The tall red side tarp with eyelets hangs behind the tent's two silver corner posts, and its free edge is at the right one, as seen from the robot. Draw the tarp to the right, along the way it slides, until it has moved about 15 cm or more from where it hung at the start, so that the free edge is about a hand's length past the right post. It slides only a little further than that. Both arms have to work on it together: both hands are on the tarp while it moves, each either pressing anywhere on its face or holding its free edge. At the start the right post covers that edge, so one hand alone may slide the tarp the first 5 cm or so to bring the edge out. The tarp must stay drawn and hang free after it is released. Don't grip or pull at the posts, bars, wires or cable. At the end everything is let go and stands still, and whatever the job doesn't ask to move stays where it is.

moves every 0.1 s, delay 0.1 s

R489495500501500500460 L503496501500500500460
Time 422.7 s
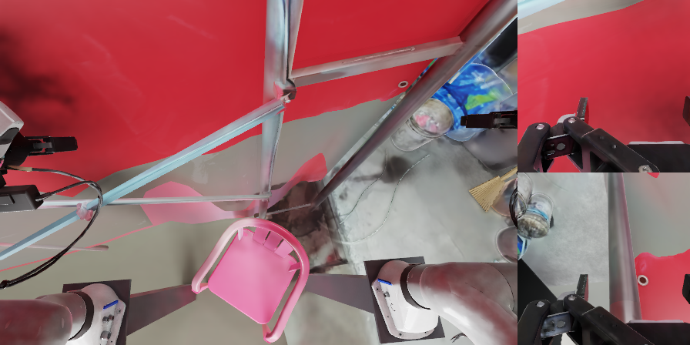C570 R630630331499586551400502494087e623592179 L397634313497588547400501492087e387589163

R478490500501499500460 L505493503501500500460
R462482500503499501460 L507490504502499500460
R455478500504499501460 L507492504502499500460
R449475500506498501460 L507492504503499501460
R449476501506497502460 L506492505504499501460
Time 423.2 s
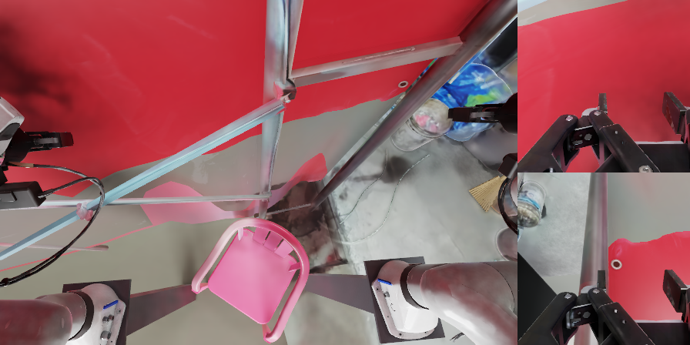C570 R613622332497583556400502492052e624592178 L399631315496587550400501492050e387589163

R449476504507496502460 L506491505505498501460
R448477506508497502461 L504491505505498501463
R448477508508497502470 L504491505505498501473
R449477510508496502479 L504491505505498501482
R449477513508496502489 L504492506506498501492
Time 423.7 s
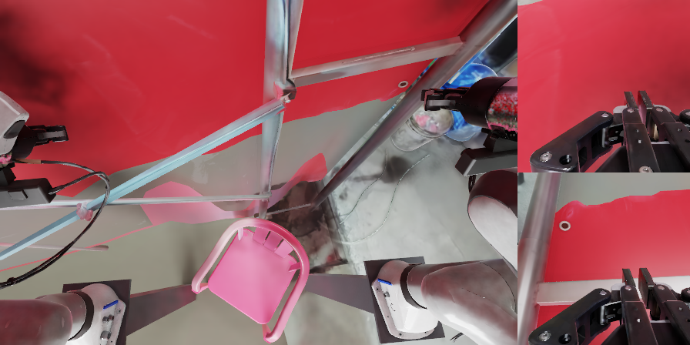C570 R586609334490574567401500485006e625591180 L402626318494582557401500489004e389590163

R449478516509496502500 L503492506506498501500
R451480521509497502500 L502493507506498501500
R453480525508497502500 L503493508505498501500
R457483532507497502500 L503493509505498501500
R461484535507497502500 L502494510504498501500
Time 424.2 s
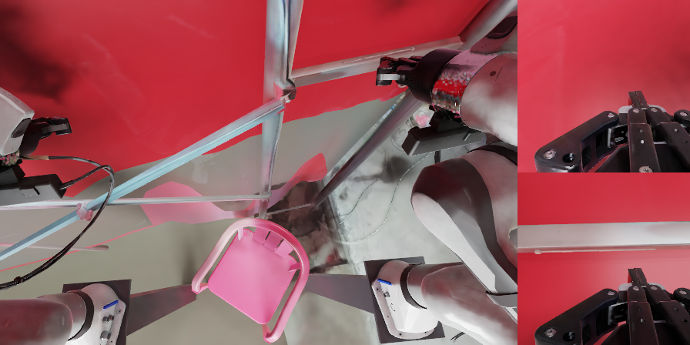C570 R557597345482561577403500477000e619581190 L404622321491575565401500486000e392590163

R473490533506498501500 L500495511504499501500
R481493528505498501500 L501495511503499501500
R489496520503499501500 L500495511
R492497515502499501500 L500496511
R495498510 L499497510
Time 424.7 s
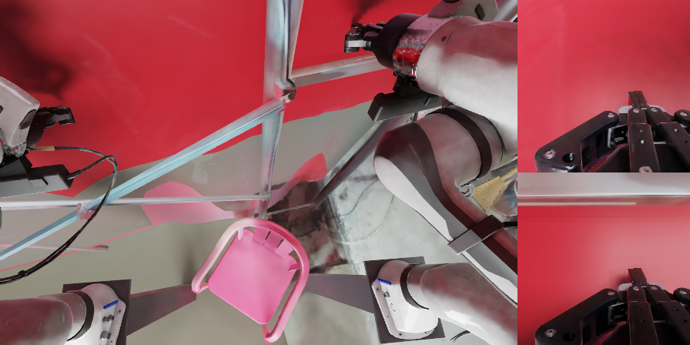C570 R548594358478555580404500474000e613573202 L405620326489573568401500485000e394588165

R497498507 L499498508
R498499506 L499498506
R498499505 L498498506
R498500505 L498499506
R498499506 L498499506
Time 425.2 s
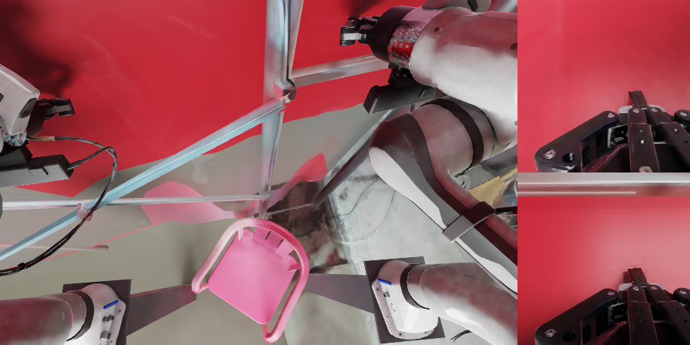C570 R546594361478555581404500473000e612572205 L404619329489573568401500484000e395585168

R498499506 L499499506
R498499507 L498499507
R498499507 L499499507
R498499507 L499499507
R498499507 L499499507
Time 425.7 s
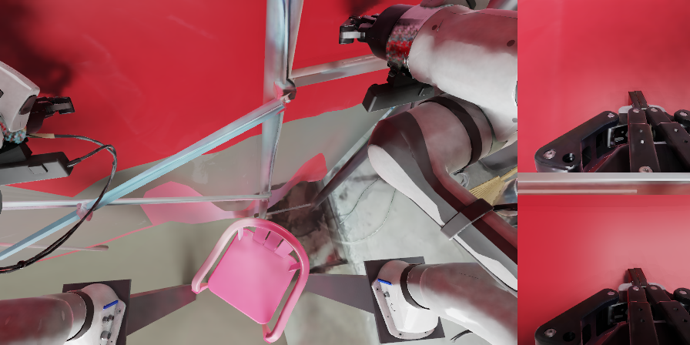C570 R546594361478555581404500474000e612571206 L404619330489573567401500484000e396584169

R498499506 L499499507
R498499506 L499499507
R498499507 L499499507
R498499506 L499499507
R498499506 L499499507
R498499506 L499499507
R498499506 L499499507
R498499506 L499499507
R498499506 L499499507
R498499506 L499499507
R505499509 L505499509
R512499511 L512499511
R525499515 L525499515
R532499517 L533499517
R538499518 L539499519
R540499519 L541499519
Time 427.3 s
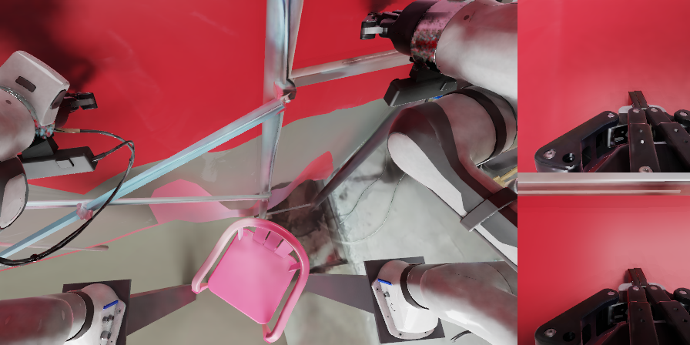C570 R558594364479556580403500474000e615571206 L416619333489573567401499485000e398581174

R541499519 L542499519
R541499519 L542499519
R537499518 L538499518
R533499517 L534499517
R523499515 L523499514
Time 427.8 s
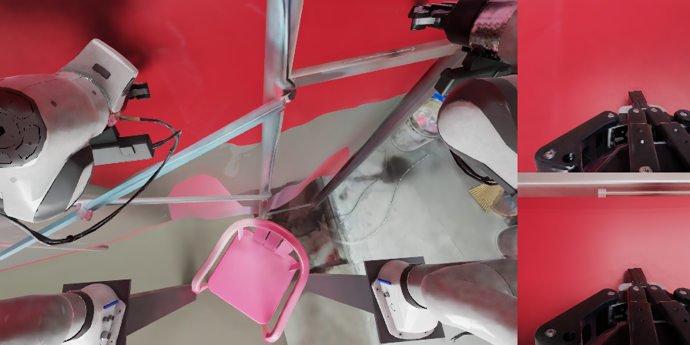C570 R580594370478555580403500474000e622570207 L438619339489573568401500485000e404576183

R515499513 L516499512
R504499509 L505499508
R499499507 L500499506
R498499501 L499499501
R499499497 L500499496
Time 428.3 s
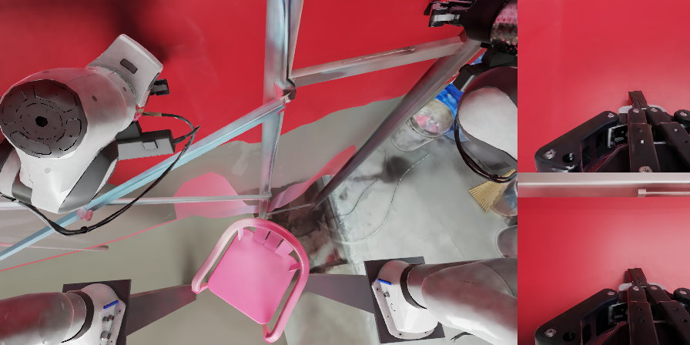C570 R587594372478555580403500474000e625570208 L445619341489573567401500485000e407575187

R499499497 L500499496
R500499497 L500499497
hold
hold
hold
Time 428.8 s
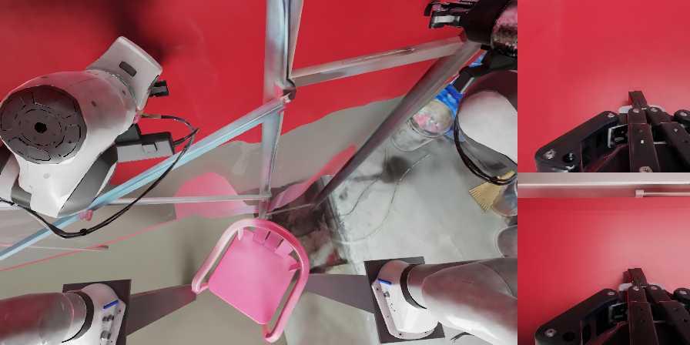C570 R587594371478555581404500474000e626571207 L444619340489572568401500484000e407576185

hold
R503500489500500500540 L504500489501500500540
R505500479500500500540 L506500479501500500540
R508500467500500500540 L508500467501499500540
R509500465500500500540 L507500464500499500540
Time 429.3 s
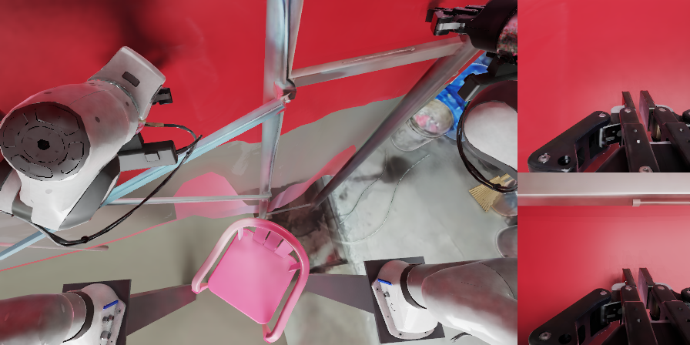C570 R589593364478554581404500474019e627574200 L447619333489572569401500484021e405578181

R508501471500500500540 L506500471500500500540
R506501477500500500540 L504500478500500500540
R504501487500500500540 L502500487500500500540
R503500492500500500540 L501500491500500500540
R501500497500500500533 L500500496500500499531
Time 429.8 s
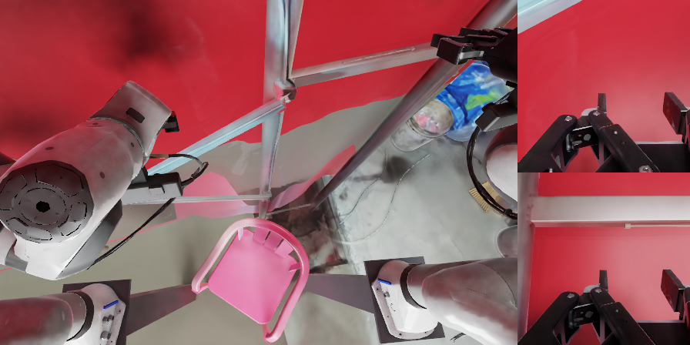C570 R592593353478554581404500474063e629582189 L450619322489572568401499485065e402584172

R500500499500500500525 L499500498500499499522
R500500500500500500516 L499500500500499500513
R500500500500500500507
hold
hold
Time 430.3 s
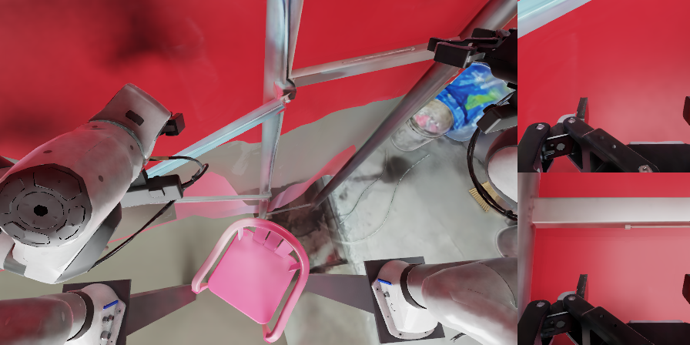C570 R592593353478554581404500473087e629582189 L450619322489573568401500484087e402584171

hold
hold
hold
hold
hold
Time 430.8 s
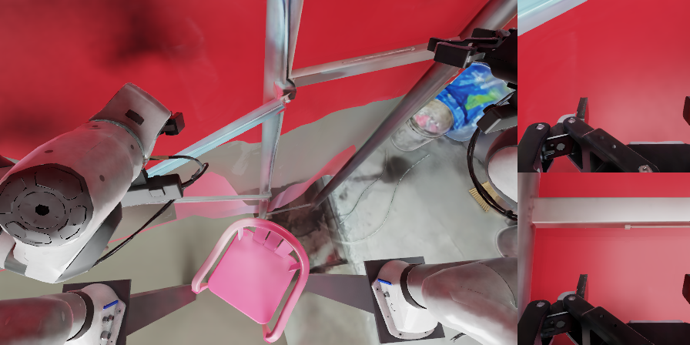C570 R592593353478554581404500473087e629582189 L450619322489572568401500484087e402584171

hold
hold
hold
hold
hold
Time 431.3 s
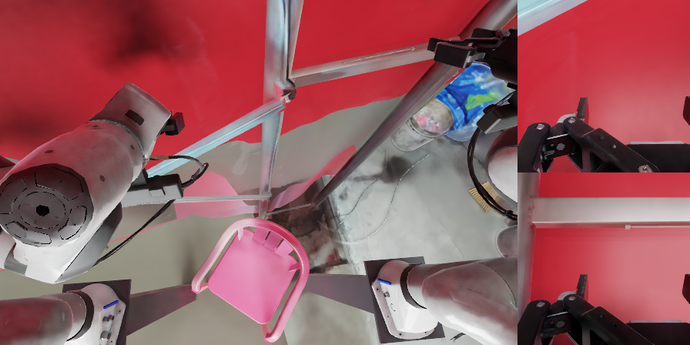C570 R592593353478554581404500473087e629582189 L449619322489572568401500484087e402584171

done
